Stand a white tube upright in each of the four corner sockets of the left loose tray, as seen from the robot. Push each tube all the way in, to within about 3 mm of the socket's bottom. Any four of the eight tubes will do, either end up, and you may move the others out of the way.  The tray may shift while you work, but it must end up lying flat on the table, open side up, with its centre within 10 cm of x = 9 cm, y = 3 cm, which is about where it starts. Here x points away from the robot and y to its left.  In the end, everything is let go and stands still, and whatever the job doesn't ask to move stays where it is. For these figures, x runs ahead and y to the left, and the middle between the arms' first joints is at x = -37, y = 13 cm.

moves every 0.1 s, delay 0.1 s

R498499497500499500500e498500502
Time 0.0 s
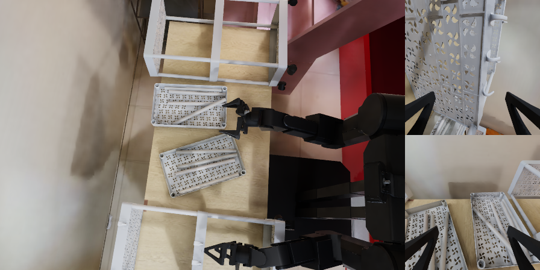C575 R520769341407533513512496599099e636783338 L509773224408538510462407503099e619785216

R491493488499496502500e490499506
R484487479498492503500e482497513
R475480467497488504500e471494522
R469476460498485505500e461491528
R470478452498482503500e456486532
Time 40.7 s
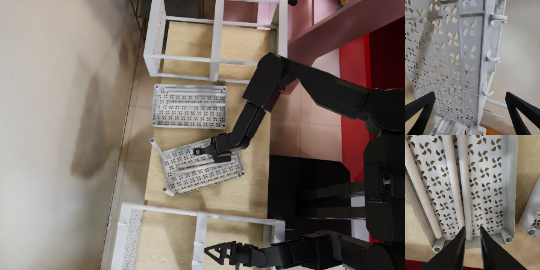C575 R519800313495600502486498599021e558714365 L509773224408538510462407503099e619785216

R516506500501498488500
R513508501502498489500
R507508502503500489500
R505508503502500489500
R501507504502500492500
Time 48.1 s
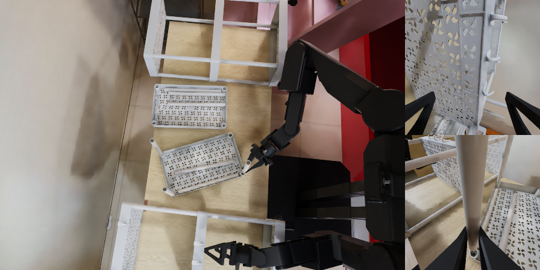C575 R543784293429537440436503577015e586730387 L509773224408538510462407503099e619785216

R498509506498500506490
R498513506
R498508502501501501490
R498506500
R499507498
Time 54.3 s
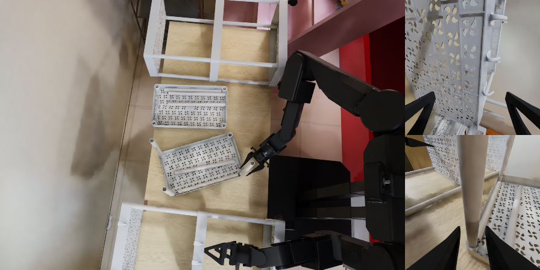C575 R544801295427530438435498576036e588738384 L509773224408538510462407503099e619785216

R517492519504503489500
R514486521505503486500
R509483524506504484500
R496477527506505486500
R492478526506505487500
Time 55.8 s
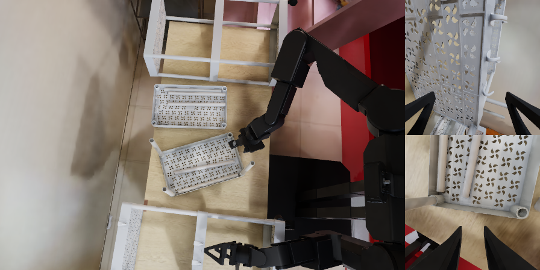C575 R543800318482597482462510592031e576715385 L509773224408538510462407503099e619785216

R462496485508506487500
R460498483508505488500
R469497491505504495500
R474500494505504495500
R482504497506505491500
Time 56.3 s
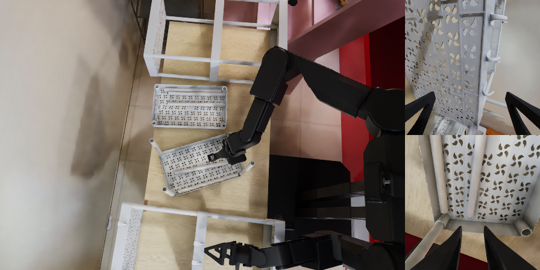C575 R533802311504600493470508595031e561715370 L509773224408538510462407503099e619785216

R474503491505504494500
R482499492503502497500
R485501501504504496500
R489502501505504493500
R486502499505503494500
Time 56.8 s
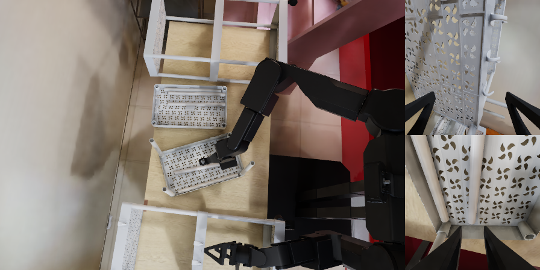C575 R528805308516599499475504597031e556716361 L509773224408538510462407503099e619785216

R487499495504502495500
R488498500503502498500
R490499503503502498500
R493500504503503495500
R493500502503502497500
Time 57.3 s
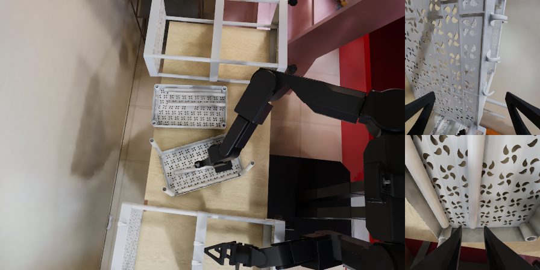C575 R526808306528596505479501598031e552717353 L509773224408538510462407503099e619785216

R493499501
R496499502
R496498502
R496498501e497493497
R497497501e497493497
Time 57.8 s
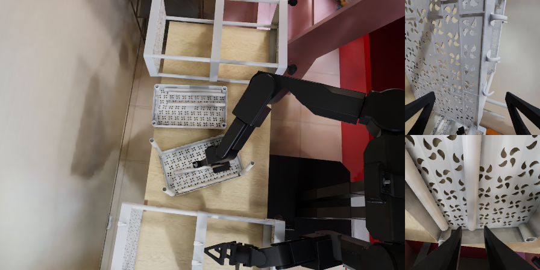C575 R526809306529595505480501598031e551717351 L509773224408538510462407503099e619785216

R495494502
R492492502
R493493501
R493494501
R494494501
R493494501
R494494501
R494494501
R493494501
R494494501
R494494501
R494494501
R494494501
R494494501
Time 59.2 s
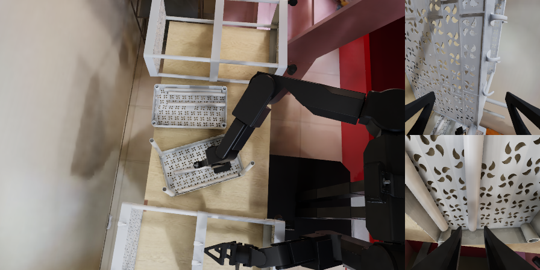C575 R526809306530595506480500598031e551717350 L509773224408538510462407503099e619785216

R495495501
R497497501
hold
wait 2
R497505499
R495511498
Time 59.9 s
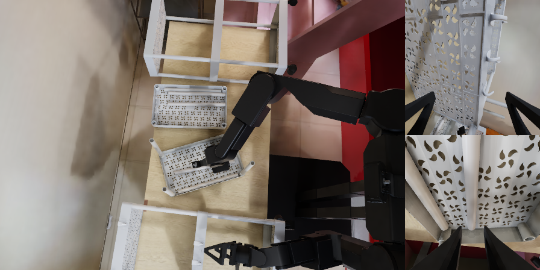C575 R525808306528596506479500598031e550716350 L509773224408538510462407503099e619785216

R497518498
R501521499
R507524501500501497500
R509523501500501497500
R506517500
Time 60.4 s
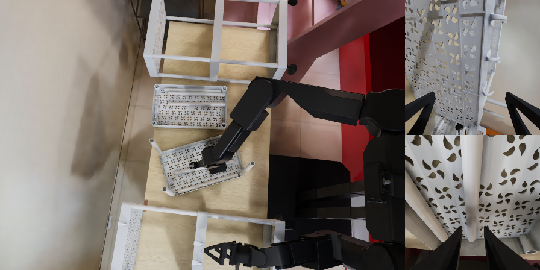C575 R522814306528596505480500598031e550719347 L509773224408538510462407503099e619785216

R506512499
R506509499
R507508499
R507508499500500498469
R507508499500500498469
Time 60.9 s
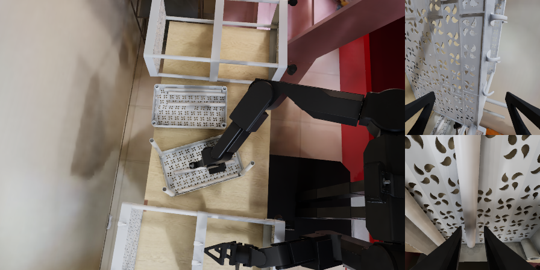C575 R522815306528596505480500598024e550720346 L509773224408538510462407503099e619785216

R507508499501500499484
R508508498500500499487
R508507497500500498487
R508507498500500498487
R505498496499499501490
R502489495498499503490
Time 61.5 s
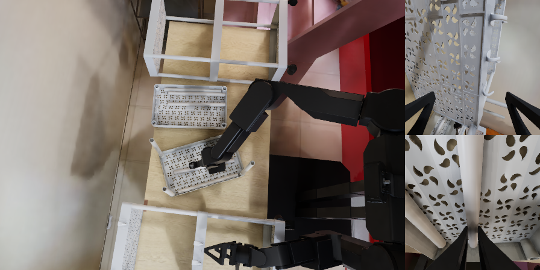C575 R521815307527596506482499598014e551719348 L509773224408538510462407503099e619785216

R502476494496498510490
R501466497494497516490
R503460500492496518490
R507463500492496518490
R513470502492495516490
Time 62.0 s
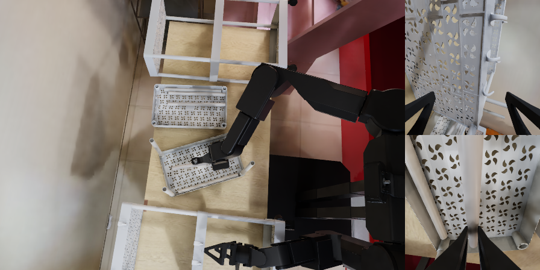C575 R520804308503600501480499598014e554714359 L509773224408538510462407503099e619785216

R513473507492495517490
R512477513492496518490
R515481515492496517490
R517488515493497516490
R521495514493497515490
